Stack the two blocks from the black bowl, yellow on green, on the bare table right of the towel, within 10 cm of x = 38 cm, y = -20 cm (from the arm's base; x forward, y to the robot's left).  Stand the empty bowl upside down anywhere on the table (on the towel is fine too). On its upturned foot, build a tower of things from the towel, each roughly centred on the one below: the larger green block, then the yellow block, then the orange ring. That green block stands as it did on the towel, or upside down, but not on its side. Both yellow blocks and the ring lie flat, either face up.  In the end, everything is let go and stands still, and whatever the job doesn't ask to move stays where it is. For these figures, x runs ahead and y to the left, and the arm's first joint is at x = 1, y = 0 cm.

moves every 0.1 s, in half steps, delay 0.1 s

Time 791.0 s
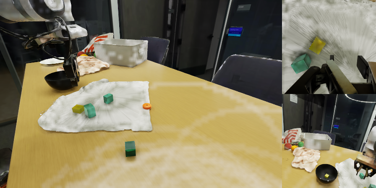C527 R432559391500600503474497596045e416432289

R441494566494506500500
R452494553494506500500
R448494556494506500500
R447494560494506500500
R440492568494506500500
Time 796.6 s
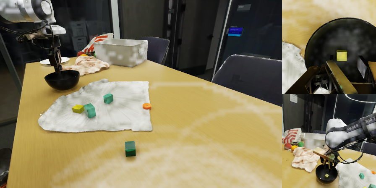C527 R395560434500600500472500596045e407451324

R531534515499488502500
R521544512499490502500
R507552509501490503500
R497554509504492501500
R493554513504492501500
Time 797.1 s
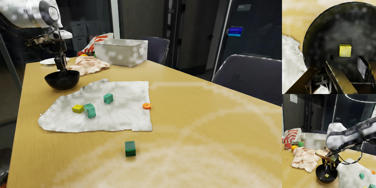C527 R399568435501600498470502596045e408454327

R496550511506492502500
R499538510506494502500
R500532511506494502500
R501526509506494502500
R501522509506494502500
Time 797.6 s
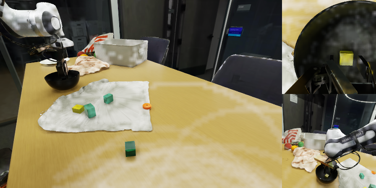C527 R399575435500600497470503595045e407457330

R501520509506494502500
R501520509506494502500
R501520509506494502500
R501520509506494502500
R501516509506494502500
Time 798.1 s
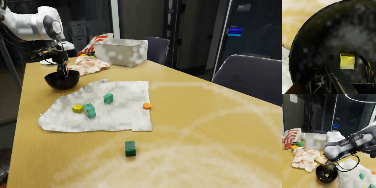C527 R399579435500600497470503595045e407458331

R501512509506494502500
R501506509506494502500
R501504509506494502500
R501502509506494502500
R501502509506494502500
R501502509506494502500
R501502509506494502500
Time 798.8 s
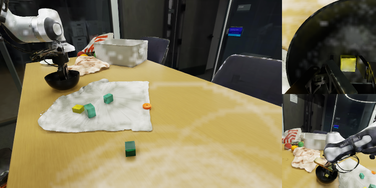C527 R399580435500600498470502595045e407459331

R501502504506494502500
hold
R499502496
R500502494
R498500493
